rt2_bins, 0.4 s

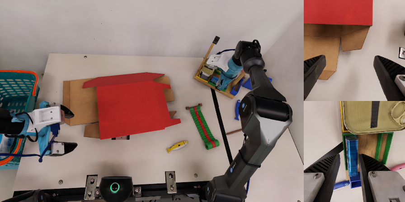R 448 -409 57, 14 -11 -98, 81 -56 17, 36. L 221 200 89, 16 -59 -79, -98 -19 -5, 92. Camera 2 -1 711, 47 -12 -88, -5 -99 10

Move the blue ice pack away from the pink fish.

0 104 135 157 132 106 117 102 128 128 128 128 128 128 0
